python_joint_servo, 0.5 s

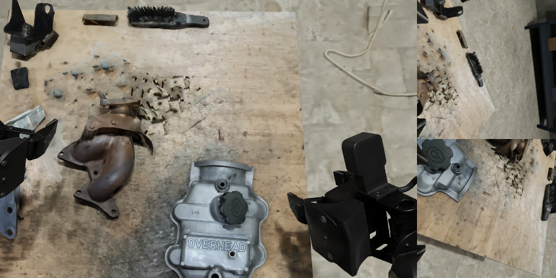R joints 3 -30 13 -128 -27 79 22, 376 -136 149, 33 51 -79, 64 -74 -21, 89. L joints 25 14 26 -153 -3 74 -45, 365 322 273, 79 -23 -57, -29 -96 -1, 105. Camera 183 -5 972, 27 7 -96, 26 -97 0
right.servo_j([0.047, -0.529, 0.224, -2.226, -0.474, 1.373, 0.384])
right.gripper.move(0.089)
left.servo_j([0.436, 0.248, 0.455, -2.674, -0.055, 1.284, -0.777])
left.gripper.move(0.105)

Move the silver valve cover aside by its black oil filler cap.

right.servo_j([-0.311, -0.597, 0.647, -2.042, -0.592, 1.423, 0.608])
right.gripper.move(0.088)
